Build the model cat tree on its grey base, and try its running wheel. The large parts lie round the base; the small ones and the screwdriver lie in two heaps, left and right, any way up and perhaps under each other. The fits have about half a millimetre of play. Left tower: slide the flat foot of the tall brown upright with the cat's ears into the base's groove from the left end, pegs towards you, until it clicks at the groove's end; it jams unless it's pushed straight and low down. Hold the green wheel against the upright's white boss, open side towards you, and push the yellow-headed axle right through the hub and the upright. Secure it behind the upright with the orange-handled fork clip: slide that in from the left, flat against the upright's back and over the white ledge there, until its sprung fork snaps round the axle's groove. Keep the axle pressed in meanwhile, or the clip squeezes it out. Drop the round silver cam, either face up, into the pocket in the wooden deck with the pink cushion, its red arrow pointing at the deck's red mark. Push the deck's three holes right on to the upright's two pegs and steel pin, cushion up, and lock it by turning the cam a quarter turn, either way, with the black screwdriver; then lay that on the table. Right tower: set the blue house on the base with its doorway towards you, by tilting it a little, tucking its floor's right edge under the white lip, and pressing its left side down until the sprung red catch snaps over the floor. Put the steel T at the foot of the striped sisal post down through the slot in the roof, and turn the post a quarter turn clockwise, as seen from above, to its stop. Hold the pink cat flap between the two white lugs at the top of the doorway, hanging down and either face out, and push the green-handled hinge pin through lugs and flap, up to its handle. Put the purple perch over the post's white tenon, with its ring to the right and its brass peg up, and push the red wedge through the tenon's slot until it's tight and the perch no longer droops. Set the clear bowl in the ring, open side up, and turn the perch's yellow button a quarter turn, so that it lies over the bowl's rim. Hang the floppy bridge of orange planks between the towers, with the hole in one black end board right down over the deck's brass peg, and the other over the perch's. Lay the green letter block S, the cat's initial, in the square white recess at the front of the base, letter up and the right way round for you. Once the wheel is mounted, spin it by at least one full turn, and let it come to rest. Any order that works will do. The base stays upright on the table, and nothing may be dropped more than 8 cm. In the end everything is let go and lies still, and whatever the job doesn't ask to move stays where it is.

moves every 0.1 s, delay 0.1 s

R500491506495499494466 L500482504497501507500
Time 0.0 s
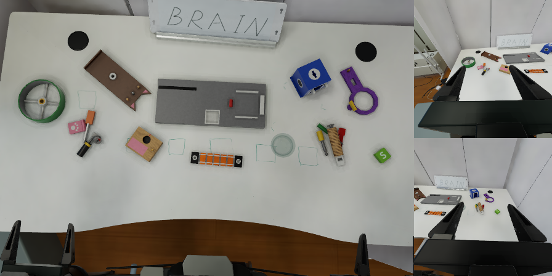C580 R593674235504507600600501496098 L428678240505511599600505494098

R500482512490499488466 L500462507494502514500
R500480517488499488479 L500456513493502515500
R500485520487499489500 L500462517492502514500
R500491517489499492500 L500474515492502511500
R501493519489499492500 L500474518493502510500
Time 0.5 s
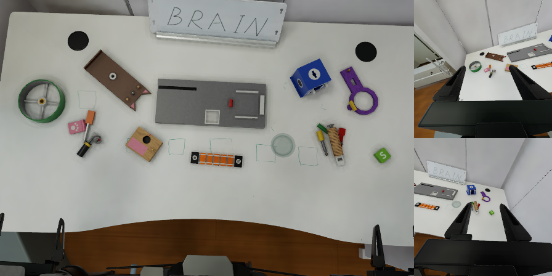C580 R593666241504519598599483500064 L428663244505520598596527489098

R501494522488498490500 L500473521493503512500
R500496520490498492500 L499477520494502510500
R500499523489498492500 L500479524493503510500
R501501526488497490500 L499479528492504512500
R501501523490498492500 L500482525493503510500
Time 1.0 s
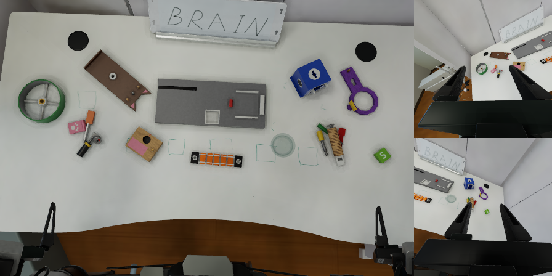C580 R593663250504534594594468508064 L428651253506530595587545481098

R503505524489498493500 L497486528492502510500
R500508527487496492500 L502486533492506512500
R504508524489499494500 L499487530494503509500
R503514525488497494500 L499493532492504509500
R505518527487496493500 L499494535491505511500
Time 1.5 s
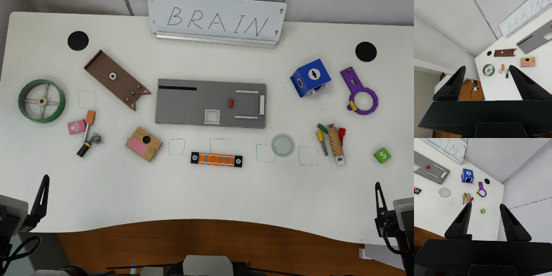C580 R594665261504549587589459519064 L429644265505540592575558470098

R506517524488498495500 L499494532493503509500
R508522523487498496500 L499500533493503509500
R510526525486496496500 L500502535492505511500
R510525523487497497500 L499502533493505509500
R512529520487498499500 L500506532493505508500
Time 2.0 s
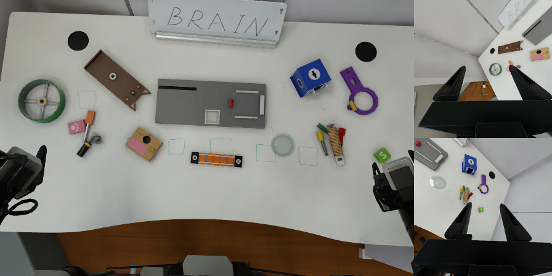C580 R597673273503564577583456534064 L429642280503550587560568458098

R513531518486497499500 L499508532492504509500
R515533518486498499500 L499508532492504509500
R516535516486498501500 L500511533492505509500
R517537513487497502500 L501514532492505509500
R518538511487498502500 L501515532492505509500
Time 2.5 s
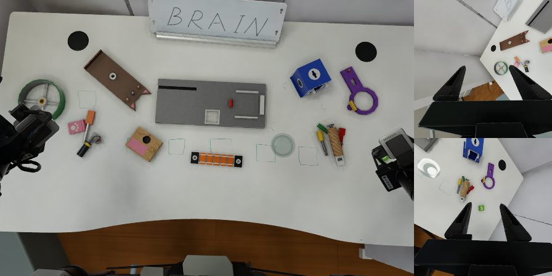C580 R603686281499578563580463547064 L429645294502560580545571446098

R519539507487499504500 L502517531492506509500
R519539505488499505500 L502519530492506509500
R520539503489499505500 L502521529492505509500
R519539501489499506500 L502522528492506509500
R519539498490500507500 L503524527492506509500
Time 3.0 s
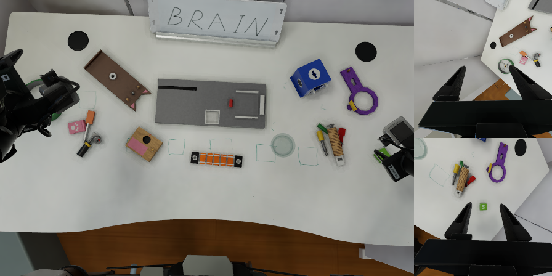C580 R611703284491587548579477556064 L431652306498569573526570434098

R519539496490500507500 L503524526492506509500
R519539493491501508500 L504526524492506508500
R519538492492501509500 L504527523492506508500
R518538491493501510500 L504528522492506509500
R512524494495502506500 L505531523491507509500
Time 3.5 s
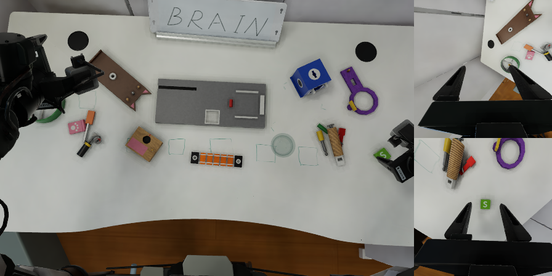C580 R619720282478590537580495560064 L433663317494576564507565424098

R506512496497502502500 L505534523490508509500
R502502499 L504530519492506507500
L505532517492506508500
L506534516491508509500
L505530514492507507500
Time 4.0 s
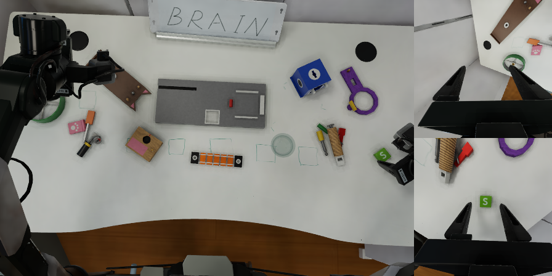C580 R621724280475591534581500558064 L435676325489583555487554417098

L505533513492507507500
L505535513492508509500
L506531511492506507500
L506534509491507507500
L506536510491509508500
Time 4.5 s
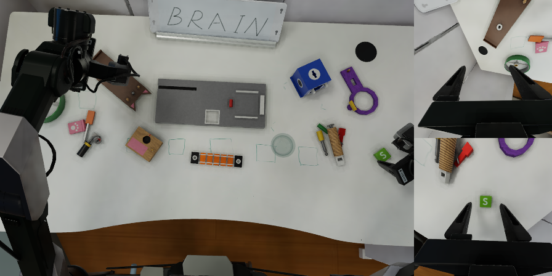C580 R621724280475591534581500558064 L438690330483587546470540413098

L505533508493507507500
L505535506492507507500
L506537506491508508500
L505532505493507506500
L506535503492507506500
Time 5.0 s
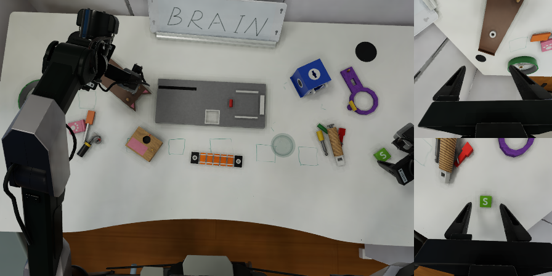C580 R621724280475591534581500558064 L441705333477590537453523415098

L504532501492507507500
L505530502493507506500
L503521501495504504500
L502517501496503503500
L502515501497504503500
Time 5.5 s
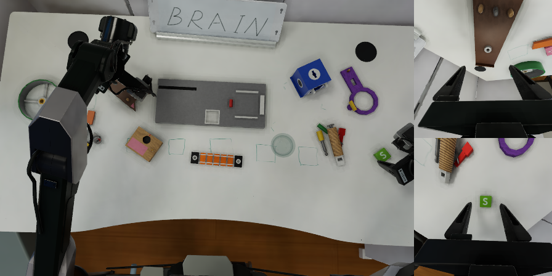C580 R621724280475591534581500558064 L443717333471591530443509419098

L502514500497504503500
L501513500497503502500
L501510500498502502500
L500508501499502502500
L501507501499502501500
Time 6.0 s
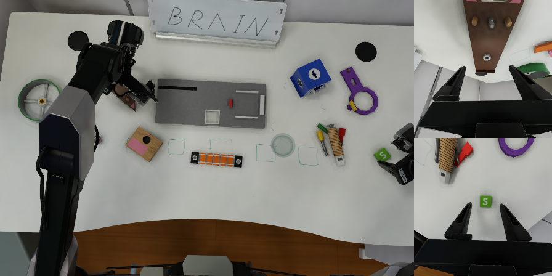C580 R621724280475591534581500558064 L444723333469591528438502422098

L501507501498502501500
L500507501498502502500
L500505501
L500503501
hold
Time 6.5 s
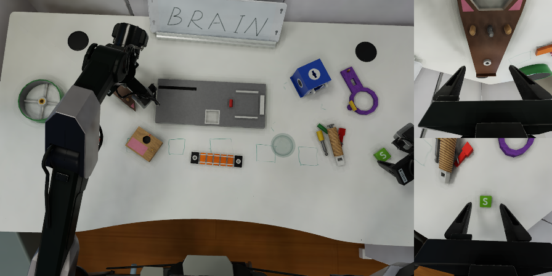C580 R621724280475591534581500558064 L445726332467591526436499424098

L499499501
L499498501
L499498502
L499498502
hold
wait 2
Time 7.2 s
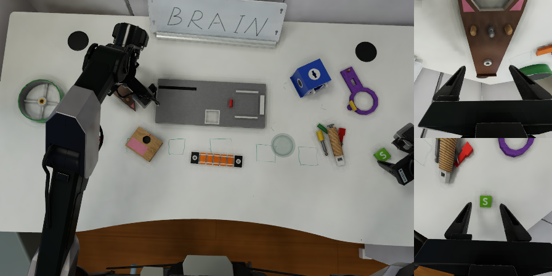C580 R621724280475591534581500558064 L445726333467591527435499424098

L497509501500499499493
L494518502500499499493
L494521501500499499495
L494521499
L497513498
L499506498
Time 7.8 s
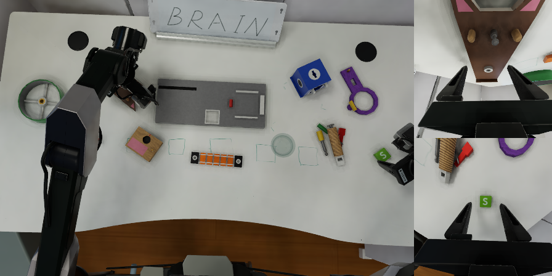C580 R621724280475591534581500558064 L443731334467591527436500423090

L500503499
hold
L500502499499500500460
L500502499499500500460
L500502500500500500460
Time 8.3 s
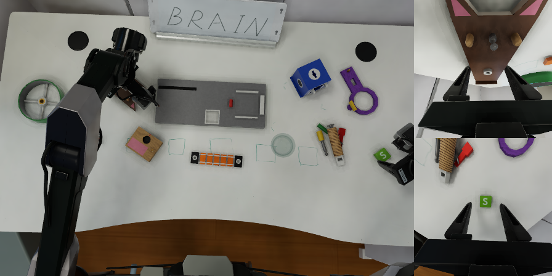C580 R621724280475591534581500558064 L443732333467591527436500423072

L500501500500500500460
L500500499499500500460
L500500500500500500460
L500494500
L500485500
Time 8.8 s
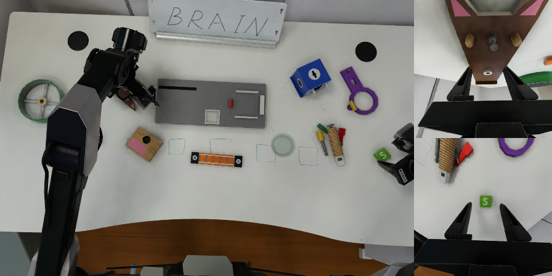C580 R621724280475591534581500558064 L443732333467591527436500423068

L500479501
L500476502
L501481503
L501487503
L501492503
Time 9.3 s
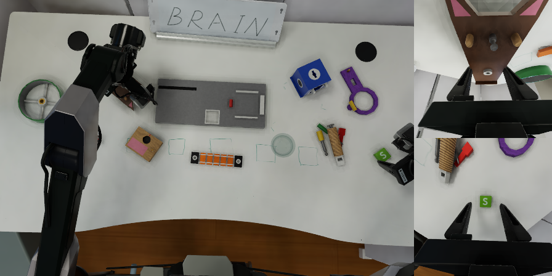C580 R621724280475591534581500558064 L443727333467591525436498423068

L500494502
L501495502
L501495502
L500495501
L500496501
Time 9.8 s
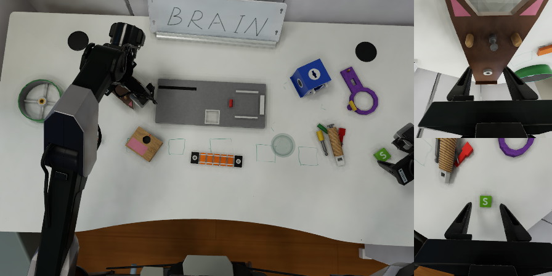C580 R621724280475591534581500558064 L443726333467591526436499423068

hold
hold
hold
hold
L503496499502495495490
L505491499505490489490
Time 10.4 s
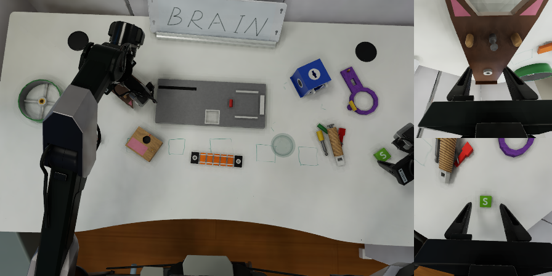C580 R621724280475591534581500558064 L444725333468591526437501422068

L505487499507488487490
L503485500508487487490
L503485500507487487490
L504486500507488487490
L504488500508488486490
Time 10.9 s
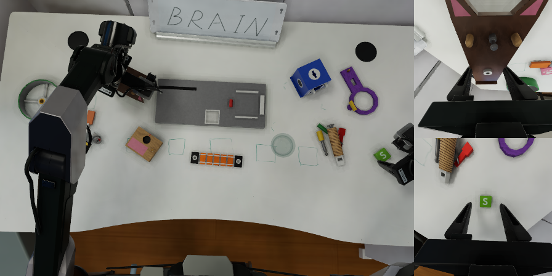C580 R621724280475591534581500558064 L447722332484594529457520412068

L504489499508488486490
L504489498507488487490
L504488499507487487490
L504489499507487487490
L504490499508488487490
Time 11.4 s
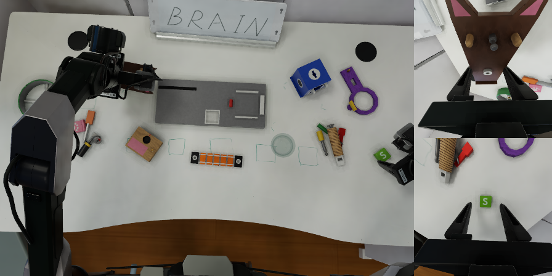C580 R621724280475591534581500558064 L450719331499593537486537408068

L504491499508488487490
L504491498507488487490
L504491499507488487490
L505492499508488487490
L505493499508488487490
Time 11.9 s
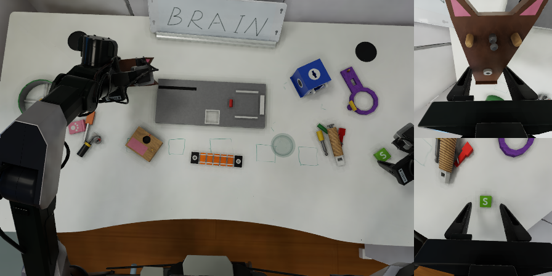C580 R621724280475591534581500558064 L453716331510587549516547413068

L505494498507488486490
L506494498507488486490
L505494498507488487490
L506495498507489487490
L506495498507489487490
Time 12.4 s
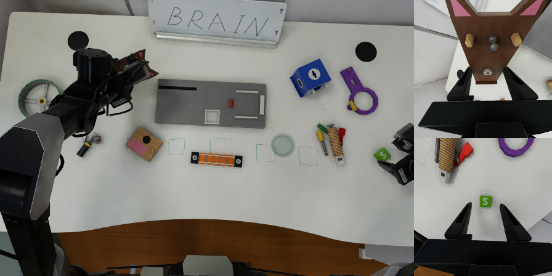C580 R621724280475591534581500558064 L455714330517577561547548426068

L507496498507488487490
L508496498507489487490
L508497498507489487490
L506498498507488487490
L507499498507488487490
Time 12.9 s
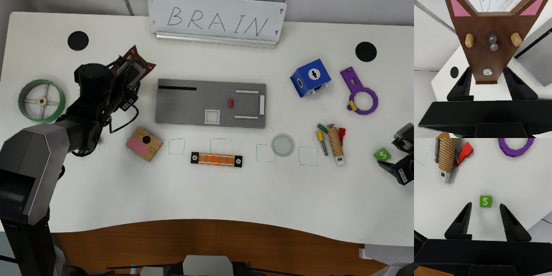C580 R621724280475591534581500558064 L457712330520565573573540444068

L508500498507488487490
L508503497507489488490
L508505497506489488490
L507506496505489487490
L508506497506489487490
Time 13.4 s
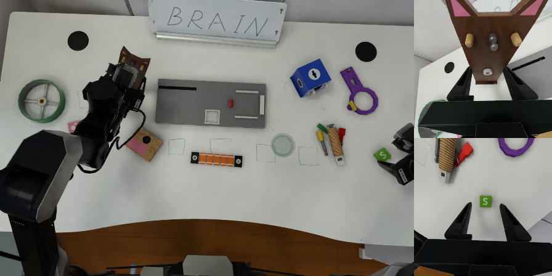C580 R621724280475591534581500558064 L460711329516551584591525467068

L507507497506488488490
L508508496506489488490
L508510496505490488490
L507512497504490489490
L506511497503493493490
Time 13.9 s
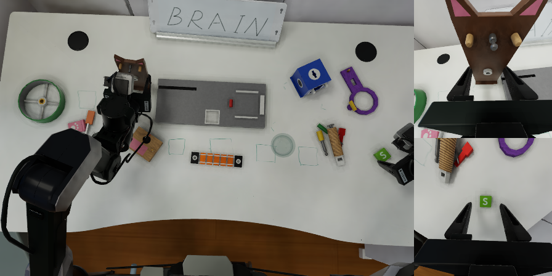C580 R621724280475591534581500558064 L462712328508539592599505490068

L505508498501498497490
L503505499
L501502500
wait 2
L503501500
L506500500
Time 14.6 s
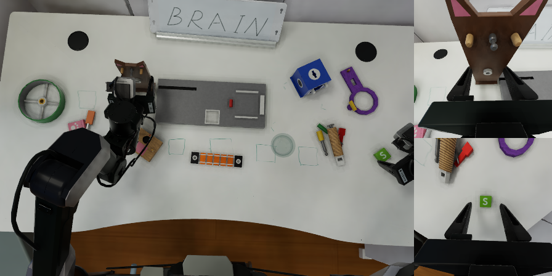C580 R621724280475591534581500558064 L463714328506538592600500494068

L505500500
L502500500
L501500501
L502500501
L503500501
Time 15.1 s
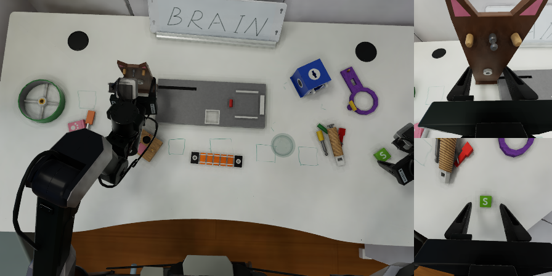C580 R621724280475591534581500558064 L465714327506538592600500493068

L504500500
L505500500
L507500500
L508500501
L507499501
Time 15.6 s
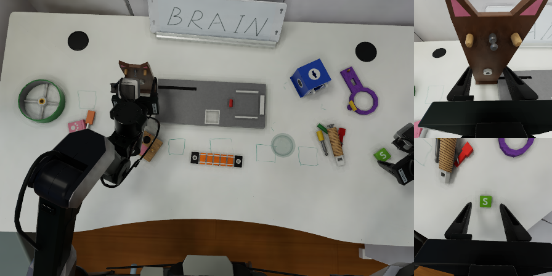C580 R621724280475591534581500558064 L465714327504538592600501495068

L507499500
L506499500
L506499500
L507499500
L507499500
L506499500
L506499500
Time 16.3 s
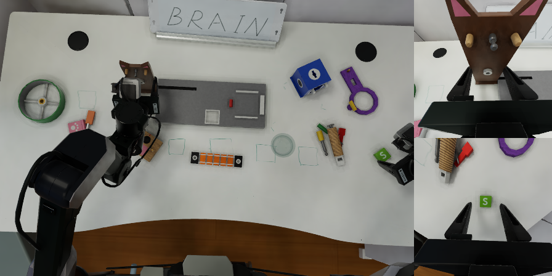C580 R621724280475591534581500558064 L465715327503538592600502496068

L506499500
L505499500
L505499500
L505499500
L505498500
L505499500
L504499499
L504499499
L505499499
L504499499
L504499499
L504499499
L504499499
L500499500
L497498500
L494497500
L494498499
L495498499
L495498500
L495498500
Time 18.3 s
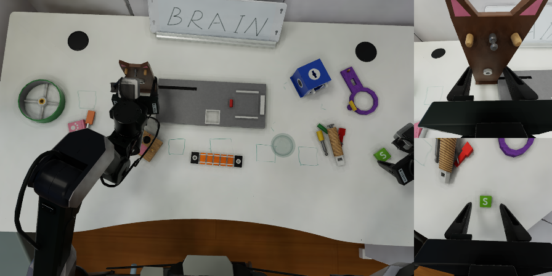C580 R621724280475591534581500558064 L465715327505538592600501494068

L498498500
L500498500
L503498500
L505498500
L504498500
L504498500
L504498500
L504498500
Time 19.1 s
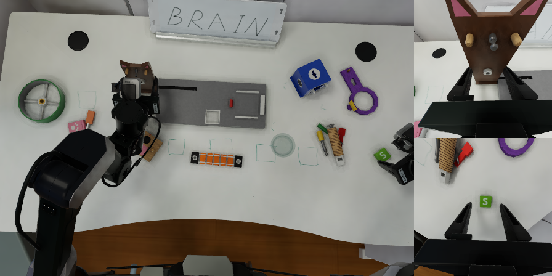C580 R621724280475591534581500558064 L466715327504539592600502495068

L504498500
L504498500
L504498500
L504498500
L504498500
L504498500
L504498500
L504498500
L504498500
L501498500
L498498500
L497498500
L494498500
L492498500
L491498500
L492498500
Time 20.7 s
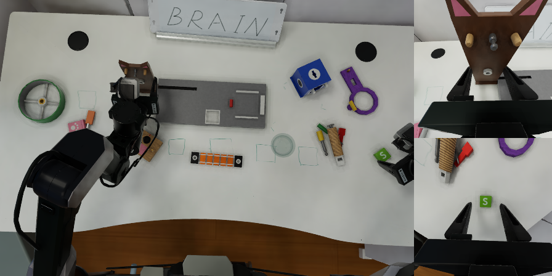C580 R621724280475591534581500558064 L465714327506538592600500493068

L492499500
L493499500
L493499501
L493499501
L492499501
L493499501
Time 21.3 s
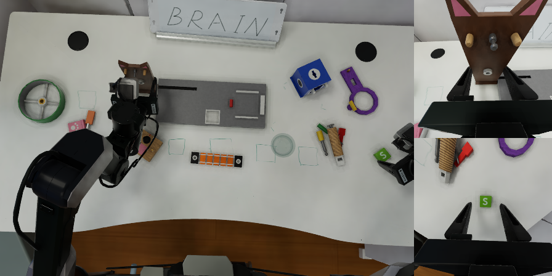C580 R621724280475591534581500558064 L465714327507538592600500493068

L493500501
L494501500
L495501500
L497500500
L498500500
L498501500
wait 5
L500501501
L501502501500499500490
L501503500
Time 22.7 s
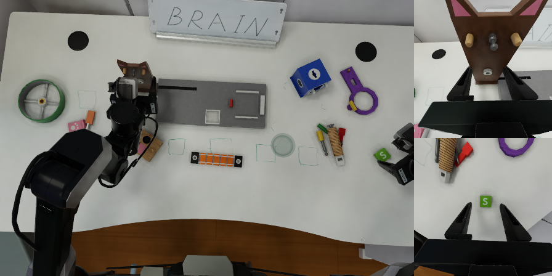C580 R621724280476591534581500558064 L465714327506538592600500493068

L503502500
L504500501
L505499501
L507500501
L510501500
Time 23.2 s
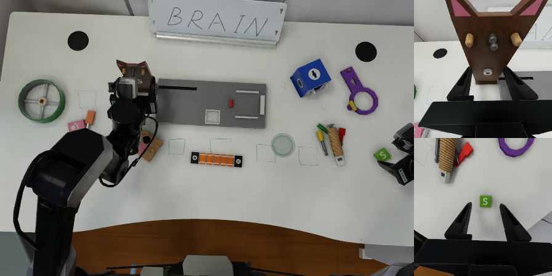C580 R621724280476591534581500558064 L464714327504538592600500495068

L510501500
L507501500
L506500500
L506500499
L505500499
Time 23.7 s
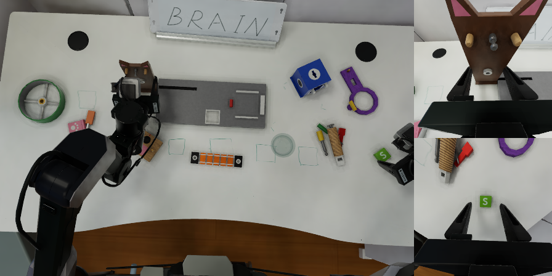C580 R621724280476591534581500558064 L465714327504538593600501496068

L505500499
L505500499
L505500500
L504500500
L504500500
L504500500
L504500500
L504500500
L503499500
L503499500
L503499499
L503500499
L503500500
L503500500
L503499500
L502499500
L502499500
L502499499
L498499499
L495499500
L493499500
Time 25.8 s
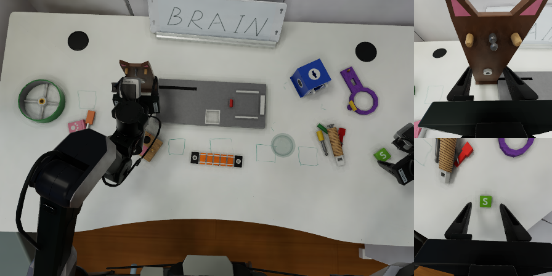C580 R621724280476591534581500558064 L465714328504538592600501496068

L493499500
L494499499
L494498500
L494499500
L497499500
L499499500
L501498500
L504499500
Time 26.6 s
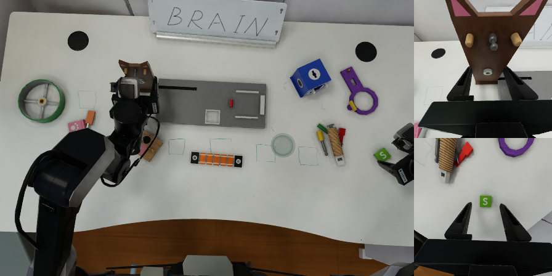C580 R621724280476591534581500558064 L465715327505538592600500495068

L503499500
L503499500
L503499500
L503499500
L503499500
L502499500
L502499500
L503499500
L503499500
L502499500
L502499500
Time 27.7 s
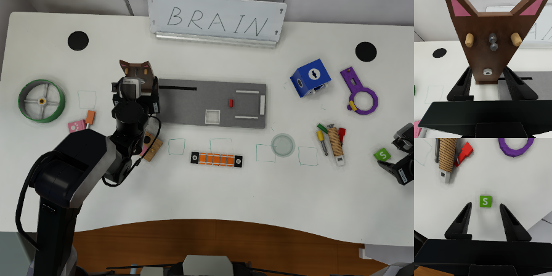C580 R621724280476591534581500558064 L466714327503538592600501496068

L502499500
L502499500
L499498499
L495497499
L496497500
L496497501
L496498502
L496499503
L496500502
L496501502
L496501501
L496501500
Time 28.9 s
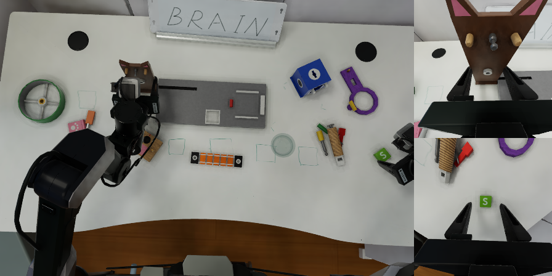C580 R621724280476591534581500558064 L465714327505538592600501495068

L496500499
L496500498
L496499499
L496498499
L499498500
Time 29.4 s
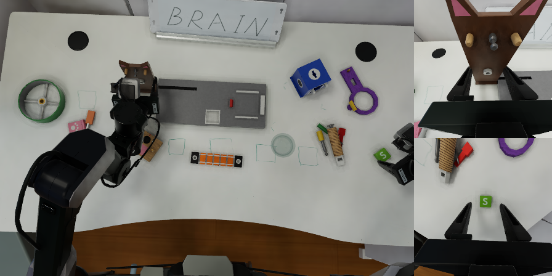C580 R621724280476591534581500558064 L465714327505538592600500495068

L502499501
L503500501
L502500501
L497501500
L489501502500497502490
